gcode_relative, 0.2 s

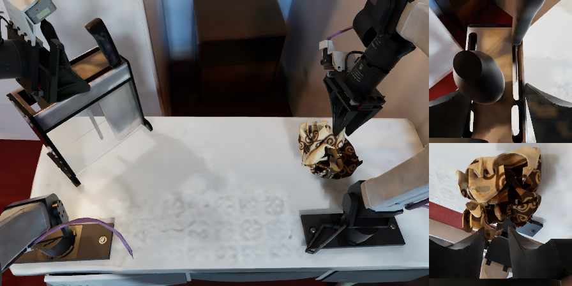R 167 -282 159, -9 25 -97, 20 -94 -26, 30. L 229 246 261, 62 -63 -47, -71 -71 2, 72. Camera -200 18 653, 56 -5 -82, -5 -100 3

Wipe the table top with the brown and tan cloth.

T1 G91 G1 X-3.0 Y-28.8 Z0.2 A-0.2 B0.0 C-3.8 S0.0
T2 G91 G1 X0.0 Y0.0 Z0.0 A0.0 B0.0 C0.0 S58.2
